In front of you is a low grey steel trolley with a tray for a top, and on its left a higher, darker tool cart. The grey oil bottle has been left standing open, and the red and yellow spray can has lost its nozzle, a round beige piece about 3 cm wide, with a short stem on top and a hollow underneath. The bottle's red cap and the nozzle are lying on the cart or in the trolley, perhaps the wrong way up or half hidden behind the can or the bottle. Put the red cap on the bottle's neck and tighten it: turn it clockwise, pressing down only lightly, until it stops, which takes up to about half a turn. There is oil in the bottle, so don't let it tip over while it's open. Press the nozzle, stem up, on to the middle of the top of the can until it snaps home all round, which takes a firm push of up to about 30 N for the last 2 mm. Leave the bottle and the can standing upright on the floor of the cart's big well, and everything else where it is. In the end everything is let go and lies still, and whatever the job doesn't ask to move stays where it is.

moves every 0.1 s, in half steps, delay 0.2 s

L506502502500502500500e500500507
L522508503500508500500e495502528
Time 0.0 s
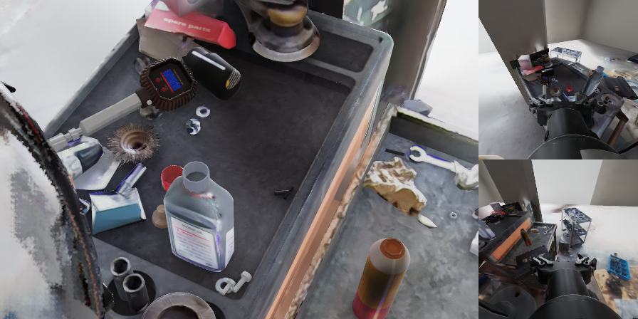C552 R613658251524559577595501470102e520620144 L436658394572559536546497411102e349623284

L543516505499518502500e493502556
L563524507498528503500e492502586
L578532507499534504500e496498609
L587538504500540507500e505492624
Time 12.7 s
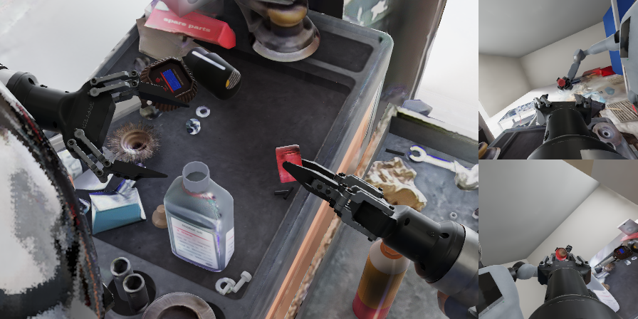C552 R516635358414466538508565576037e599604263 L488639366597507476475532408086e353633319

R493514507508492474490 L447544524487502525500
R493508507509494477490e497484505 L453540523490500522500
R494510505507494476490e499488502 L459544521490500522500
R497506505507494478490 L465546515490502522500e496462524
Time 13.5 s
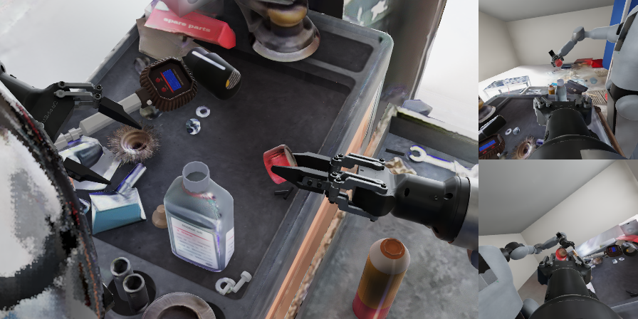C552 R514639360404493526519551584037e597594267 L470656374589535470466507406086e351622324

R496510502505496486490e500498500 L509518494496500509500
R495502507507496486490 L511518491496502509500e503474521
R498504503505496486490 L509514494495502507500e501472520
R497504505502498489490 L506510495
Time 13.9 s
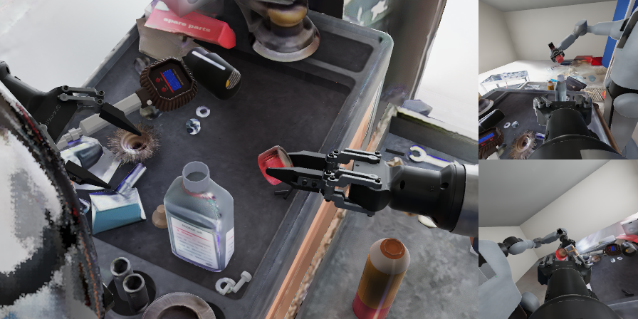C552 R513640360403500523520548586037e596592268 L470660375587540470465503406086e351620326

R498506503501498491490 L507510497498502503500
R498508499502498494490e501506498 L504506498
R496508502503496488490e500498500 L501504498
R495506504507494483490
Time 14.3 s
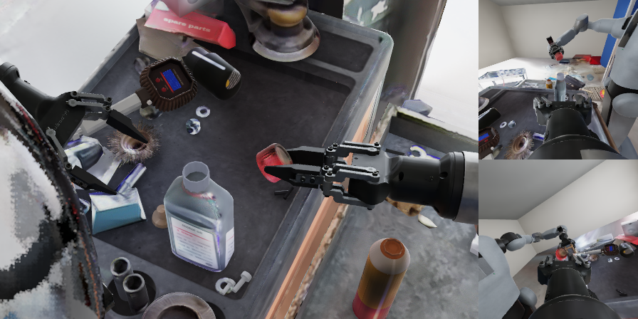C552 R512640360403507521522544587037e595589268 L472662374585542468464501407086e352617329

R494504505507492478490
R494502505506494485490
R498502503502498494490 Le499486502
R502506501 Le499488502
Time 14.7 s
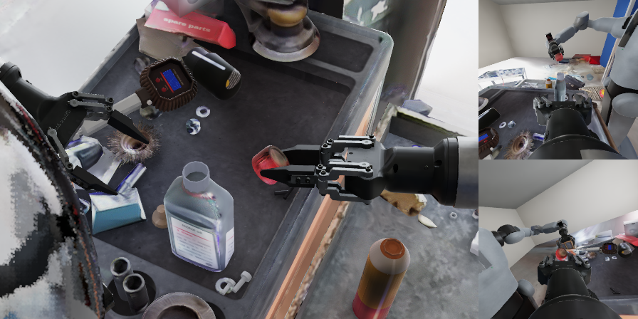C552 R511641361403517518523538590037e595587269 L472662374585542468464501407086e352617330

R502506501
R500506500
R500506500
R500504500
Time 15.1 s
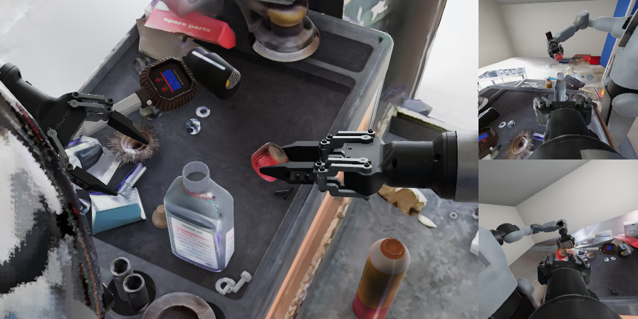C552 R511641361403518517523537590037e594586270 L472662374585542468464501407086e352616330

hold
hold
hold
R497504501503498492490 L527510492500502500500
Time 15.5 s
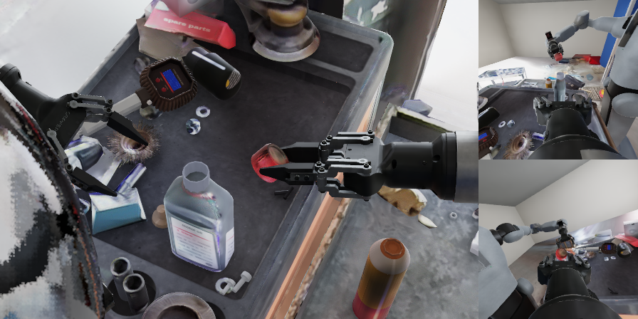C552 R511641361403518517523537590037e594586270 L472662374585542467464500407086e352615330

R494504501505496486490 L552524485500506500500
R493498503505496486490 L559530475499508502500
R493502503505496482490 L557530473
R493506503506494480490 L552528473
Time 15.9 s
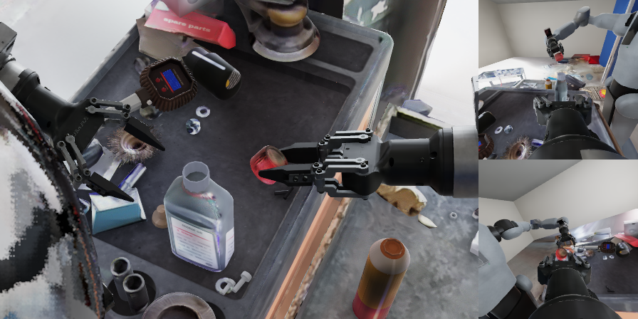C552 R511642362404523517524535591037e593584270 L477664373584542467463501407086e353614334

R492500502508494481490 L545526470
R494500501505496489490e498494499 L524514483
R494502501505496486490e496490499 L520510485
R492502504506494480490 L522512489
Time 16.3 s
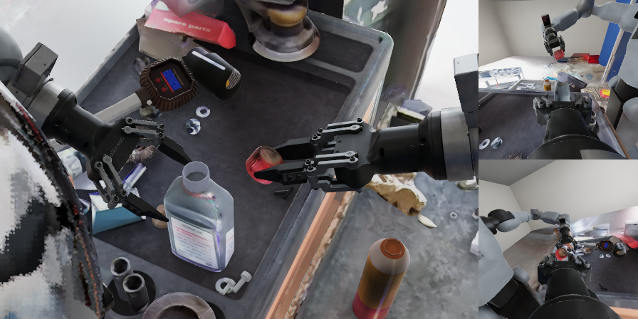C552 R510644362407535514525528593037e590578272 L488670369584543465461500408086e357611342

R492496504508494481490 L520512485
R489500505507494478490 L513510487
R489506505509492472490 L511508491
R485504504510490468490e478464507 L507504493500500500460
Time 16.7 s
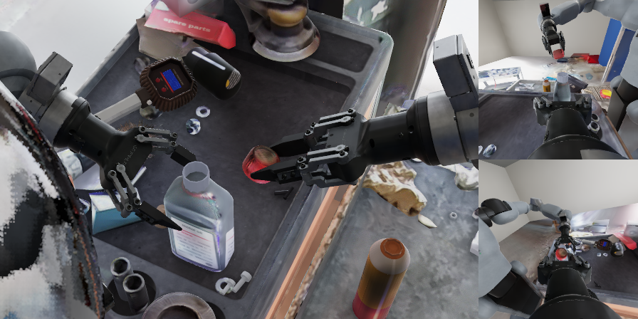C552 R509645363412546513525521595037e588574273 L492672367584543465461500408086e359610345

R486504503510490471490e482472505 L503502495500500500460
R487496501509494484490 L501502496500500500460
R489498502506494485490 L499502497500500500460
R493502503506494480490 L498502499500500500460
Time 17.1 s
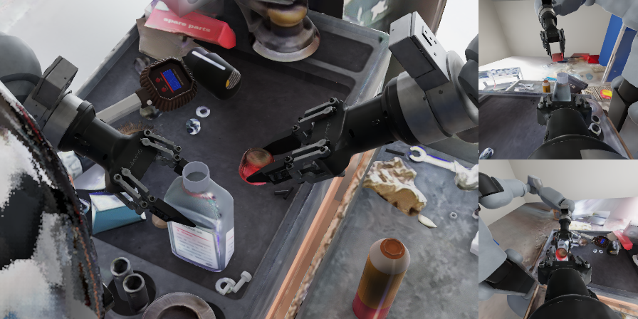C552 R507647364423562511522510597037e584568274 L493672366584542465461501408053e359609346

R491502503506492480490e487484505 L498502499500500500460
R492502502506494480490e492492504 L498502499500500500460
R486500503507494483490
R488496499504496491490
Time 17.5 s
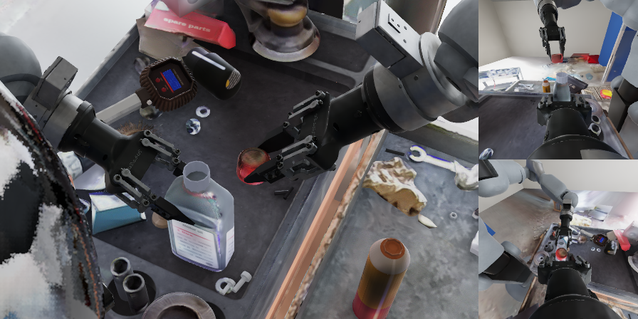C552 R507648365432572511519503598037e581563275 L493672366584542465461501408049e359609346

R493496500
hold
hold
hold
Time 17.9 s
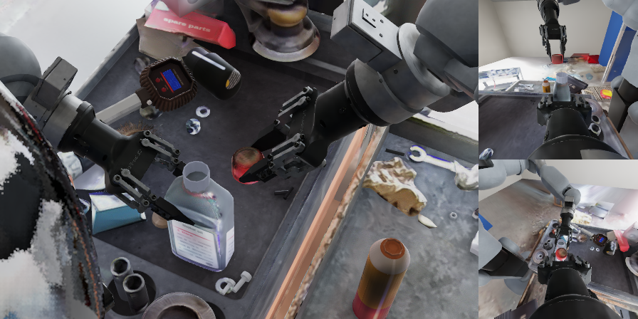C552 R506648365436576511517500598037e579562276 L493672366584542465461501408049e359609346

hold
R469498506
R440498510
R448498505
R453504504e502524518
R454508510e505532521
R447508507
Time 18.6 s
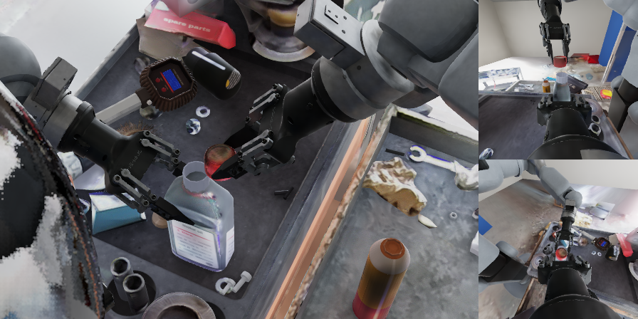C552 R498648366436576511517500599037e577562279 L493672366584542465461501408049e359609346

R469504503
R488506499
R499510502e516528501
R500516500e521536502
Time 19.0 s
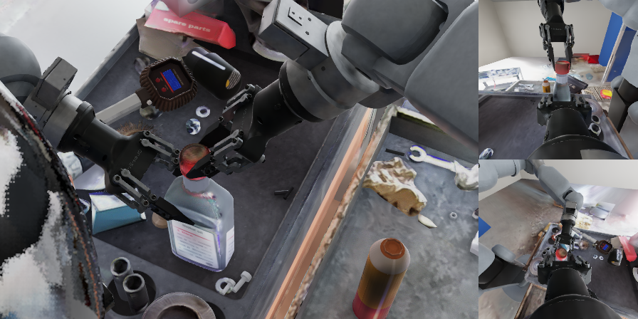C552 R490650368436576511518500598037e577566283 L493672366584542465461501408049e359609346

R497514501
R500516500
R500516500
R500512500e514526500
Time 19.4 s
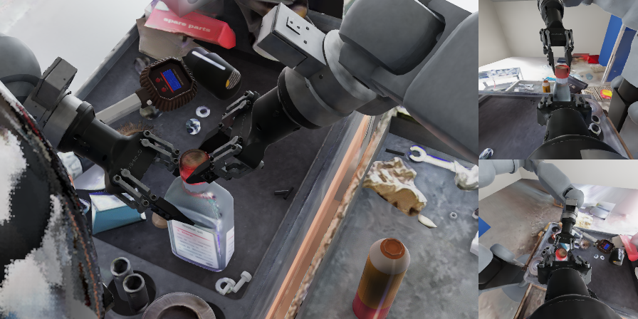C552 R490652368436576511517500598037e579571283 L493672366584542465461501408049e359609346

R500510500e516530499
R498508499
R500508500
R500506500
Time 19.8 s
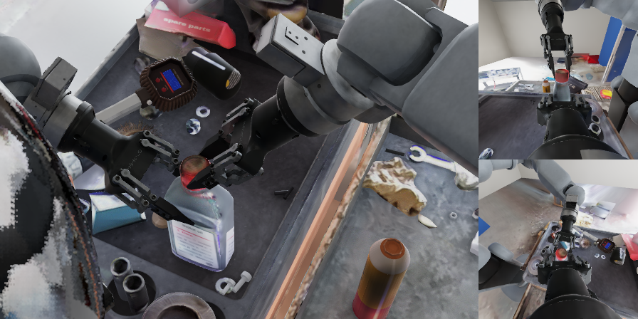C552 R490656368436576511517500598037e580575284 L493672366584542465461501408049e359609346

R500508500
R500512500e513526499
R500510500e513526499
R500510500
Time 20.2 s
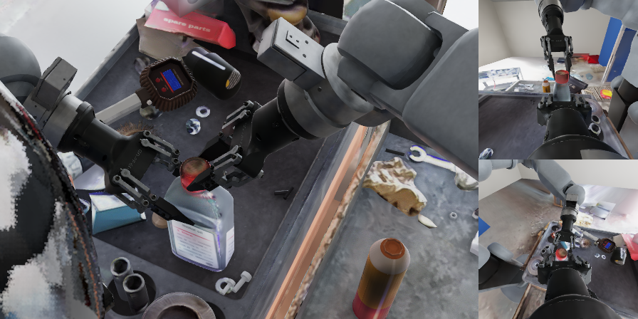C552 R490656368436576511517500598037e581576284 L493672366584542465461501408049e359609346

R500510500
R500510500
R500510500
R500510500
R500510500
R500510500
R500510500
R500510500
R500510500
R500510500
R501510498
R500510500500512500490 L500500500500498500490
R502510501500522500490 L500500500500494500490
R503508499500530500490 L501500498500488500490
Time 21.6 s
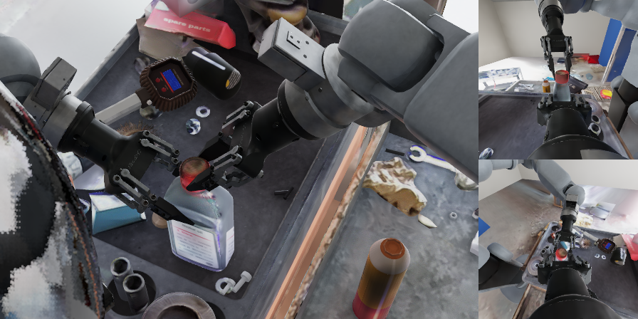C552 R490656368435575512517500598037e582579284 L493672366584542465461501408049e359609345

R502508497498536499490 L501500498500486500490
R501506496498538499490 L499500497499488502490
R502504494500536500490e511480474 L501500496499488502490
R502504494500536500490e503470478 L501500496500488500490
